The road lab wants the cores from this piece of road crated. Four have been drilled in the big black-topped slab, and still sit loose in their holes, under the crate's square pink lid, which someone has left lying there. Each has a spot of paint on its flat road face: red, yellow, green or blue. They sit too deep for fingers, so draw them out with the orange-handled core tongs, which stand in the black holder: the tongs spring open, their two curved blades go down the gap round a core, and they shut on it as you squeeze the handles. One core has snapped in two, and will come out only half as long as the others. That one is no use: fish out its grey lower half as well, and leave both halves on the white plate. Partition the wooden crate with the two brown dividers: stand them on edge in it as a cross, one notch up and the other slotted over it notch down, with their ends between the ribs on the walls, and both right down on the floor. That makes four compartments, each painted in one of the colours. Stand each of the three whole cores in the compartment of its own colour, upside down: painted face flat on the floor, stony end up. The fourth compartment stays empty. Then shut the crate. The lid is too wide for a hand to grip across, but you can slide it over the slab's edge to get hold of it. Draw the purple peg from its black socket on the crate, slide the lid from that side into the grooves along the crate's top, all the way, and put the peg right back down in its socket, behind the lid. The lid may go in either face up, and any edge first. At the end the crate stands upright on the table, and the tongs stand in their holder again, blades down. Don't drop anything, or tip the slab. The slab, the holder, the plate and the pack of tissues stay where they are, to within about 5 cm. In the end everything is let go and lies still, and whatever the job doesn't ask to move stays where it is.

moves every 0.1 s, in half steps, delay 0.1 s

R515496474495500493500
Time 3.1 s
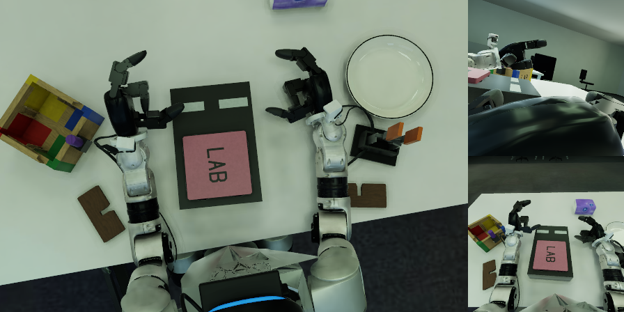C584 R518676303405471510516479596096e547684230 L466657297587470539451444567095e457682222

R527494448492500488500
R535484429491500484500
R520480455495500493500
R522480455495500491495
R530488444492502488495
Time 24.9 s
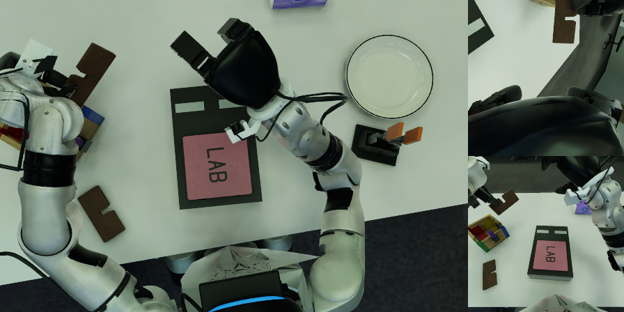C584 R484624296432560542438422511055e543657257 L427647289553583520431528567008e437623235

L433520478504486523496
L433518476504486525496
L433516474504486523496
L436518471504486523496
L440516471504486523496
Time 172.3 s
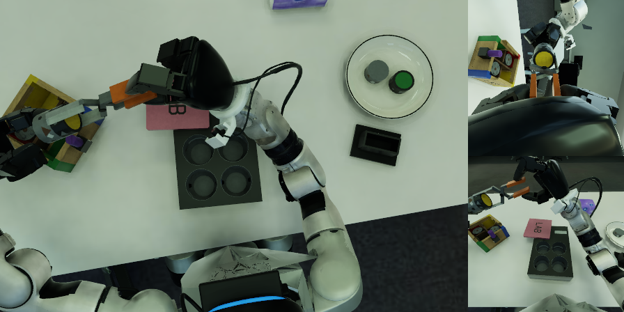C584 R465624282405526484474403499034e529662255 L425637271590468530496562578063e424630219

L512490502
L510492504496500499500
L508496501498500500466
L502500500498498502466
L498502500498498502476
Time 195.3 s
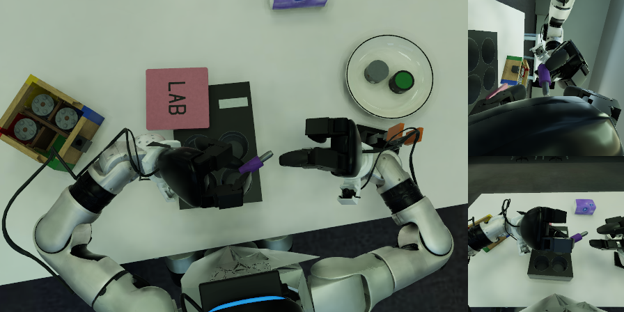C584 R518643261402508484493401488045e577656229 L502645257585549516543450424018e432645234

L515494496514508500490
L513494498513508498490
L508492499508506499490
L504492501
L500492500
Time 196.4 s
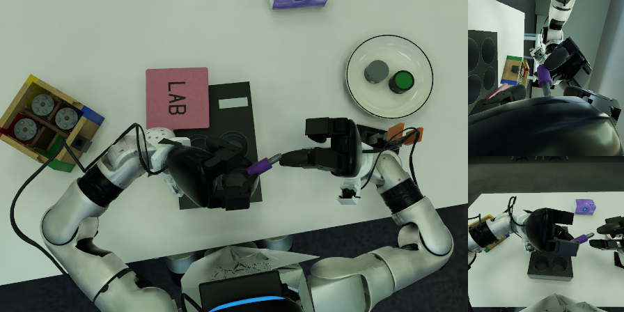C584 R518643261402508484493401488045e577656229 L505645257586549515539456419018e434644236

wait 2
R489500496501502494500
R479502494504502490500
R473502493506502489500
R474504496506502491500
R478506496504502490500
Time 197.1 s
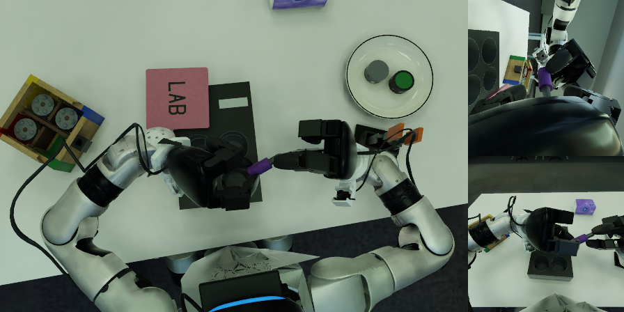C584 R514643260402514485489402485045e577656229 L505644257586548515539456419018e434644236

R486506498503502492500
R487506496503502492500
R485506495503500492500
R483506495504500490500
R484506497503500492500
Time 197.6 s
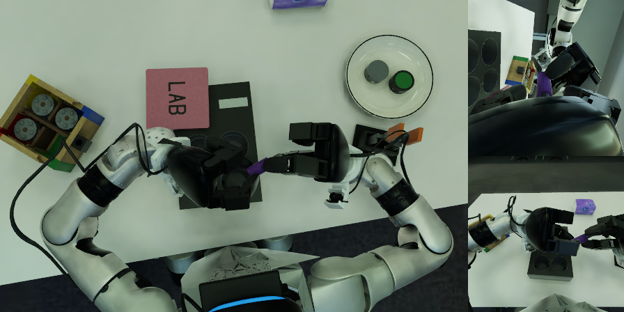C584 R511643259403518485485403484045e576656230 L504644257586548515539456419018e434644236

R490506498503502494463
R494506499503502496463
R496506497501500496475
R498504498500500498490
R498504498500500498493
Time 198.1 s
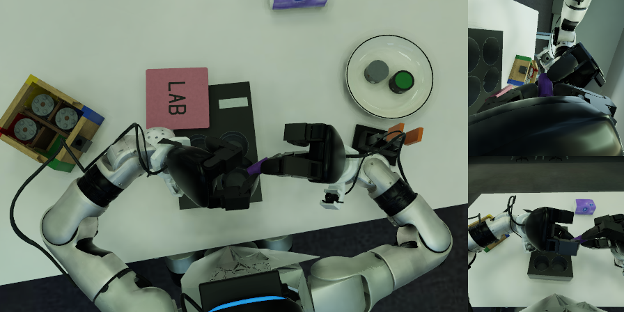C584 R510643259403520486482403483017e576656230 L504644257586548516539456419018e434644236

R500504500500500498493
R500504500500500498493
R500504500
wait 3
L500500500500500500520
L500500500500500500520
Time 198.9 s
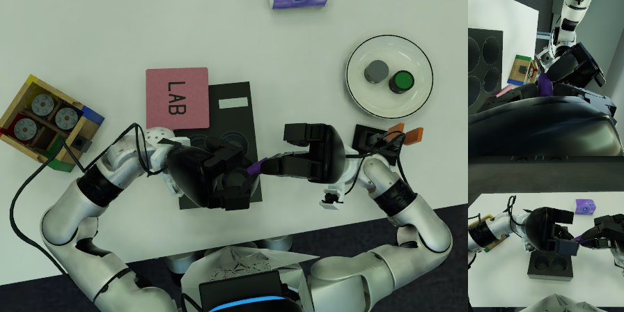C584 R510643259403520486482403483017e576656230 L504644257586548516539456419018e434644236

L500500500500500498514
R500496500 L500500500500500498511
R500496500 L500500500500500500508
R500496500 L500500500500500500507
R500496500 L500500500500500500506
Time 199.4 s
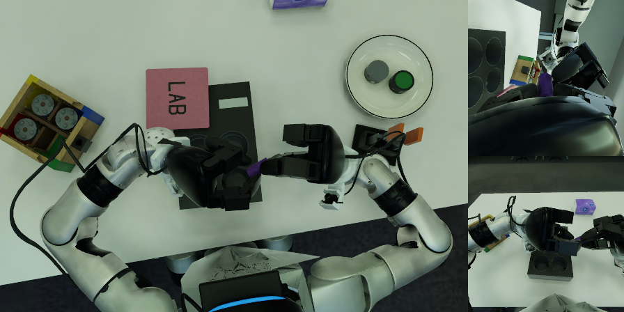C584 R509644259403522486481403483017e576656230 L504644257586548516539456419027e434644235

L500500500500500500506
L476488496502500502506
L452476494502500502505
L444476494507500509506
L450480497510500512506
L456496509516498523506
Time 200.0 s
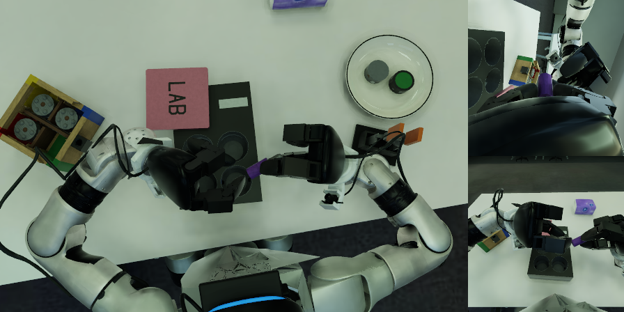C584 R510644259403521486481403483017e576656230 L496641256584552518541461418028e431640232

L458510517519494530506
L460518519522492534506e495488493
L458522521524492537506e495492491
L454520520526492537507
L450520522526492539507
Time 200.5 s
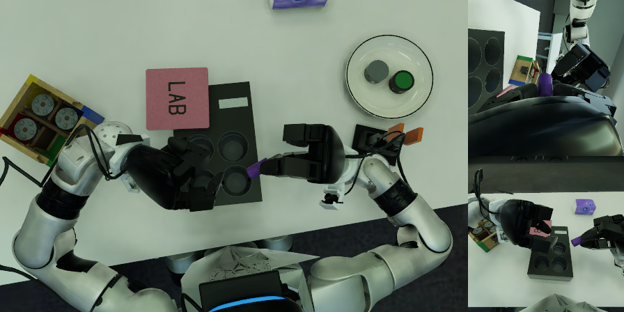C584 R510644259403521486481403483017e576656230 L488644259568566531550488415030e429636229

L448522519526492539507
L446526517524492539506
L444530517524490539507
L445528515524492537507
L442528516526492537507
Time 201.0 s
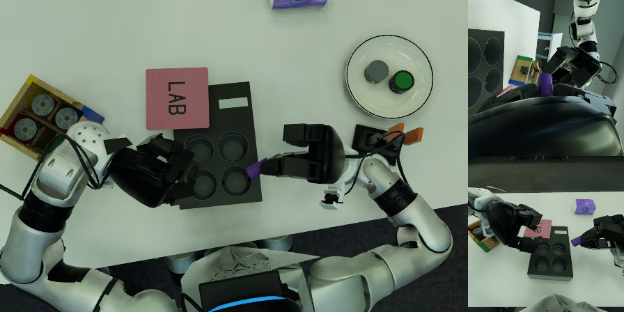C584 R510644259403521486481403483017e576656230 L476649262545575549555520419032e427631225

L441532514524494537507
L441538514522494536507
L441542512520494536507
L445540513520492536507
L449534513522492536507
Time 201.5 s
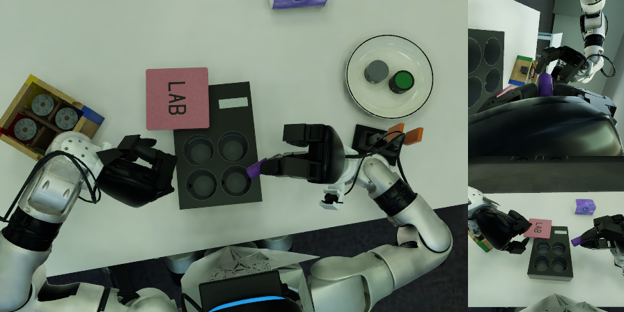C584 R509644259403521486481403483017e576656230 L464655265522573565548549428034e426624218

L455532512519492532506e499486482
L459530513517492529506e505474483
L465534512516492527506
L466544508512490526505
L470550507511488528505
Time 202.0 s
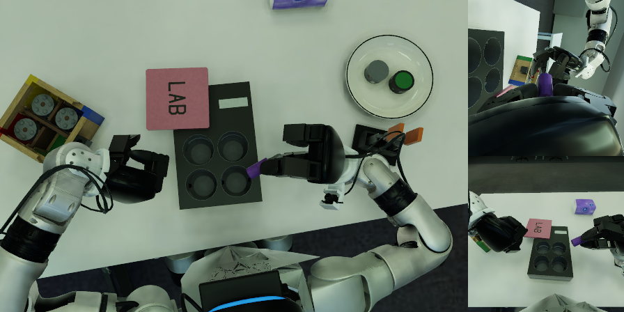C584 R509644259403521486481403483017e576656230 L458659268504563578537571440036e427619215

L474554508513486531505
L490560510515486533505
L500558512516486535505
L511552516515488533505
L513542519514490527505
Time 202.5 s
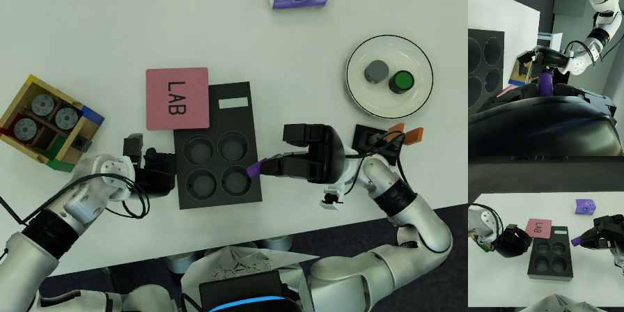C584 R509644259403521486481403483017e576656230 L458669271484550585521586453036e431614219

L511532516511490520505
L504516513508492512505e525488529
L500514510505494507505e523490522
L496518511501494504505
L494520513501494504505
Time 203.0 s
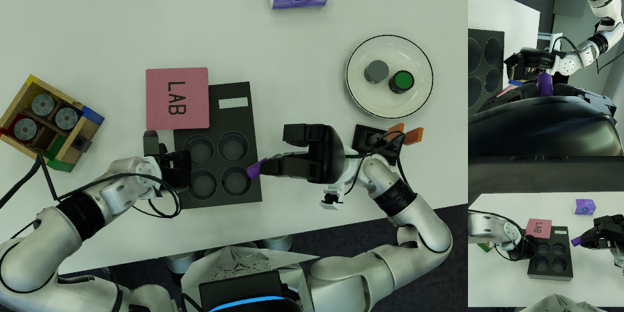C584 R509644259403521486481403483017e576656230 L461674273477544587514590458036e436613227

L496518513503494505505
L496516511503496505505
L496514513503496505505
L498512514503496505505
L496506510502496502505
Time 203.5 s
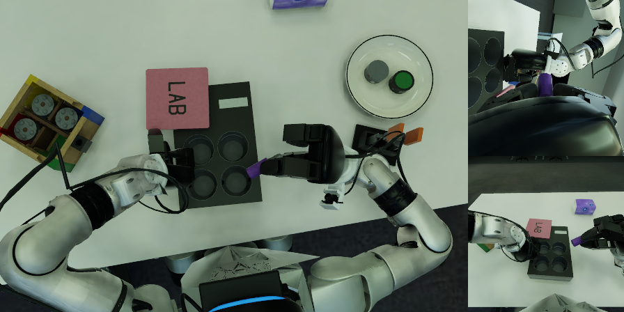C584 R509644259403521486481403483017e576656230 L462678275475543587512590459036e438614231

L495502507502496502505
L491500505502496502505
L491500505502498502505
L491502505502498502505
L491502505502498500505
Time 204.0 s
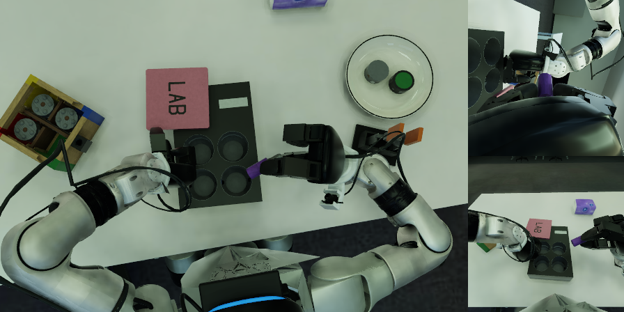C584 R509644259403521486481403483017e576656230 L462678276475542587512591460036e439614232

L493502503500498500505
L496500501500498500505
L496500501500500502505
L498500500500500502505
L500500500500500500505
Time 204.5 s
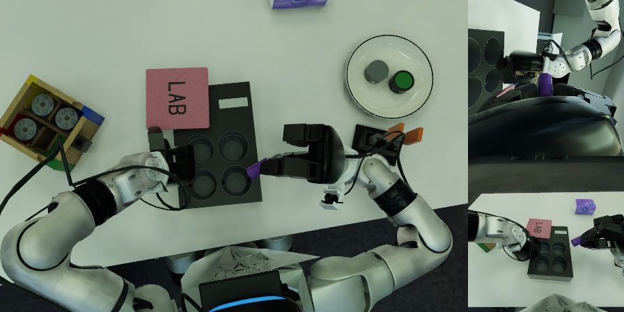C584 R509644259403521486481403483017e576656230 L461678276474542587513591460036e439615232

L500500500500500500505
L500500500500500500505
L498500510500500500505
L495502519500500500505
L497502516500500500505
L497500516502502500505
L497500516500502500505
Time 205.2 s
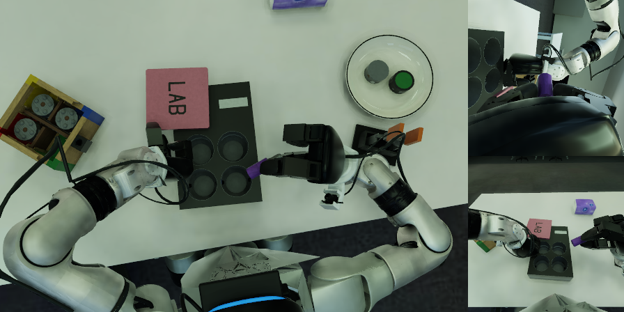C584 R509644259403521486481403483017e576656230 L460679279473542587512591460036e439615233

L497502518500502500505
L497502516500500500505
L497500516500500500505
L497500518500500498505e513496508
L498500514502502498505e511494506
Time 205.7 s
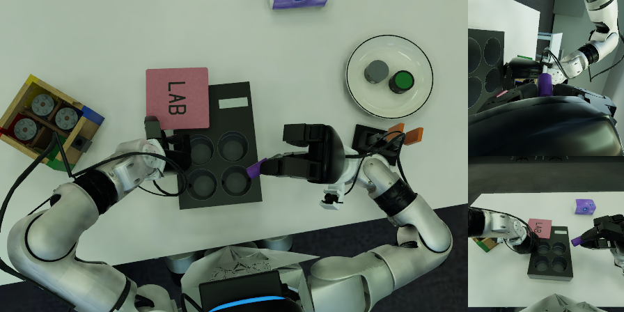C584 R509644259403521486481403483017e576656230 L459679282473541587511591460036e440616234

L497500506500500498463
L498500502500498498463
L502500500500498498476
L502500500500498500491
L502500498498500500492
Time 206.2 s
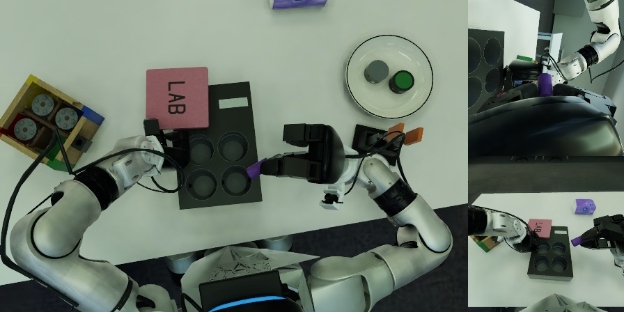C584 R509644259403521486481403483017e576656230 L459679283474541587511591461012e441615235

L502500498498500500492
hold
hold
hold
hold
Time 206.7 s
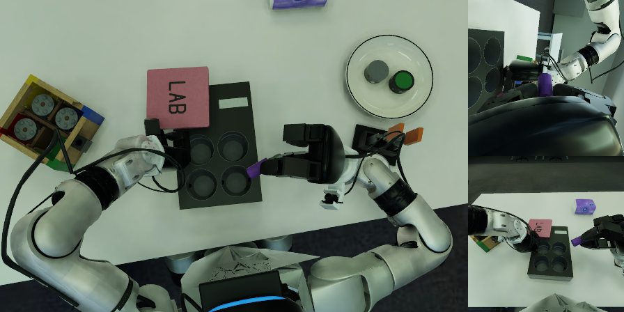C584 R509644259403521486481403483017e576656230 L459679283474541587511591461012e441614234

L500482500508500501492
L500462500515500505492
L495450495521498506493
L489450494523496508494
L472458487523488506494
L457464480523482506494
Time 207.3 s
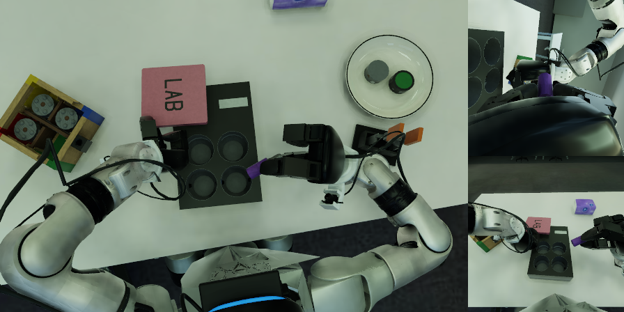C584 R509644259403521486481403483017e576656230 L457669282471528591508596473010e439611229

L440476471521472506494
L434482468521466506494
L438492469519462505494
L444494470518460503494e468524474
L458498472516458501494e476524488
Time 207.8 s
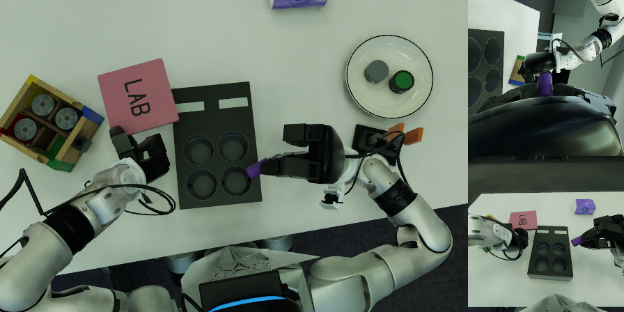C584 R509644259403521486481403483017e576656230 L445666276449515585510599489010e434610221

L470496476516458501494
L487496480512460500494
L490502474506458499494
L496506465500456498494
L499510457496456497494
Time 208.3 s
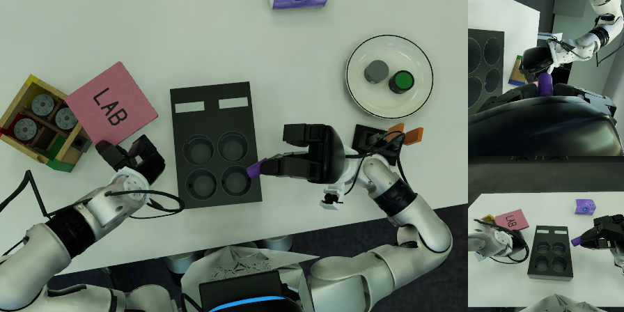C584 R509644259403521486482403483017e576656230 L439666270422510562512599500010e433613222

L503510446491456494494
L502510441491458494494
L502506456492472497494e496506501
L498506463494480499494e492510499
L496506467494484501494
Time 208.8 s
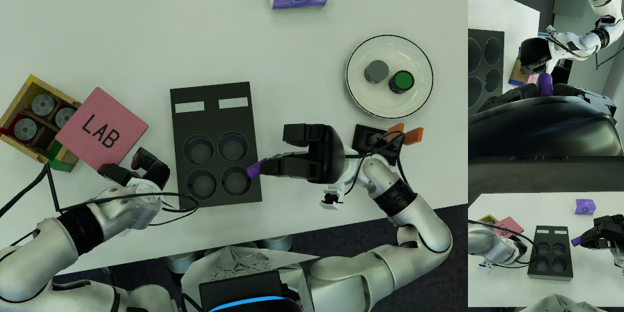C584 R509644259403521486482403483017e576656230 L440668260410516540516599497010e434612224

L493504468494484501494
L495506473496484501494
L489508480496488501494
L488510486498492502494
L486512489498494502494
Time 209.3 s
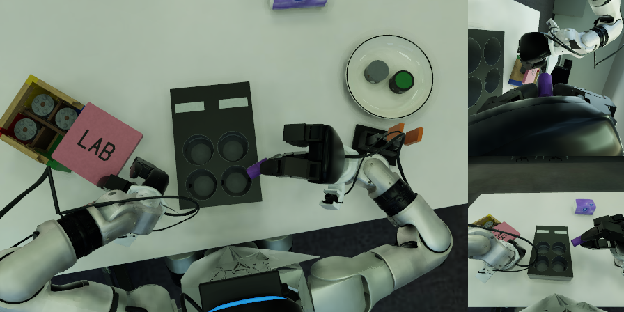C584 R509644259403521486482403483017e576656230 L438670254406518529516598494010e433614223

L487512492498494502494
L487510494
L487508496502496502494
L490504498
L494502501
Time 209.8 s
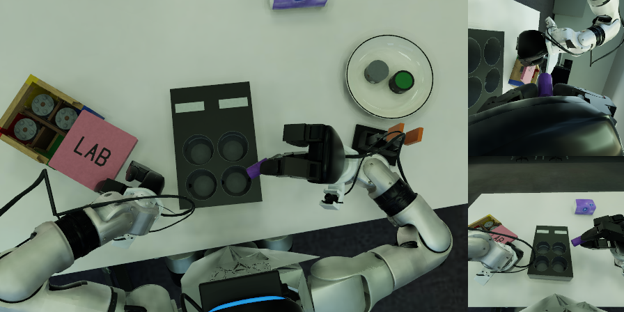C584 R509644259403521486482403483017e576656230 L437672252405519526517598493010e432615223

L496500501
hold
hold
hold
hold
hold
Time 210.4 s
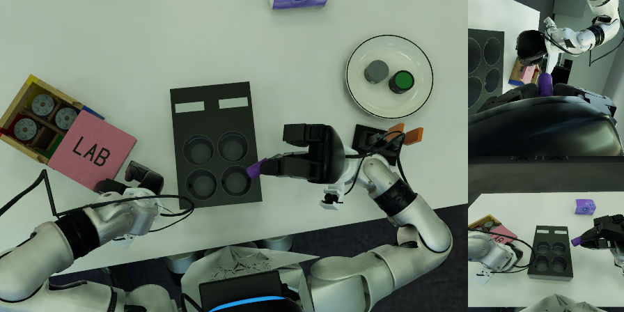C584 R509644259403521486482403483017e576656230 L436672253405518526516598493010e432615223

hold
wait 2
L498508500502502498494
L496518501507506495494
L493524503507506495494
L493522507507506497494
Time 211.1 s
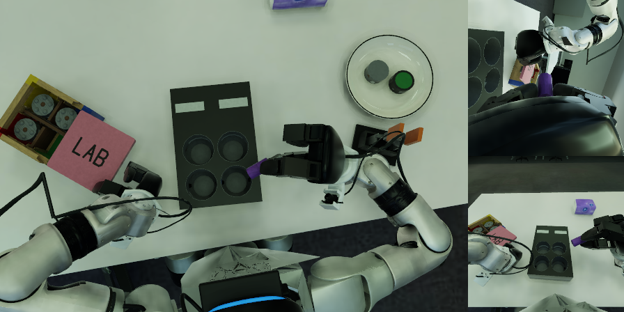C584 R509644259403521486482403483017e576656230 L435675252406518527518598496010e431617222

L497512506
L499506504
L493502507
L486502510
L480502513
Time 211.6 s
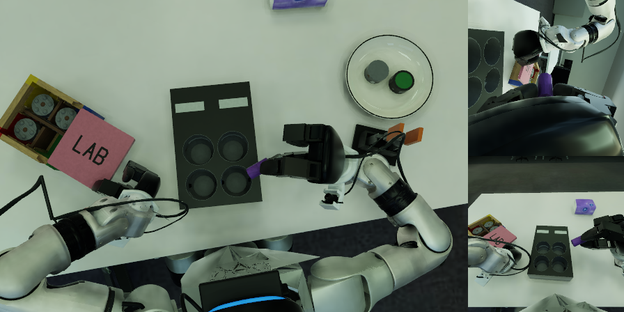C584 R509644259403521486482403483017e576656230 L433677254406518529518598498010e429619221

L478502512e490512490
L477502514500500502494e490512490
L477500516
L476498522502504502494
L472498521
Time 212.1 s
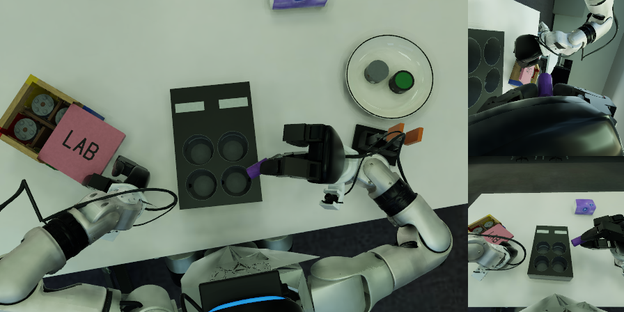C584 R509644259403521486482403483017e576656230 L428677257406518529518598497010e428620220

L468498523504502503494
L464498522
L466498522501500504494
L470498519
L475498516
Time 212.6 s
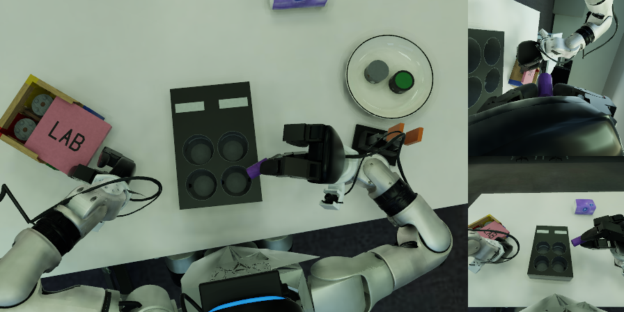C584 R509644259403521486482403483017e576656230 L421677261406516529516599499010e427621219

L486498512
L488498510
L488498510
L486498512
L486498512
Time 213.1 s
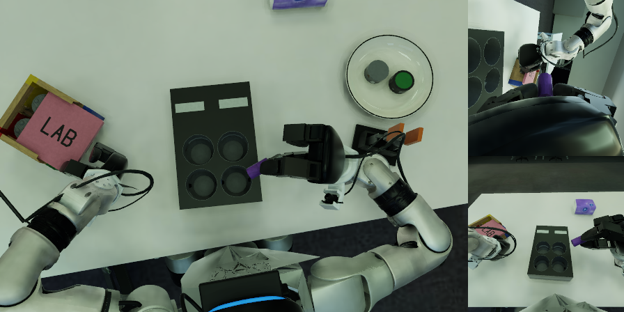C584 R509644259403521486482403483017e576656230 L417677263406515529516599499010e427621219

L486498512
L490498508
L495498505
hold
hold
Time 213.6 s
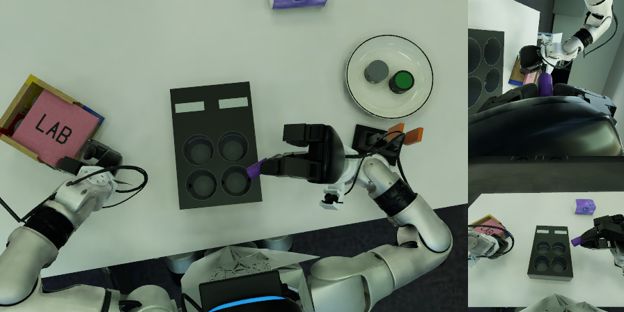C584 R509644259403521486482403483017e576656230 L416677264406515529516599499010e427621219

hold
hold
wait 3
L502500502502500500522
L502500502502500500522
L502500502502500500516
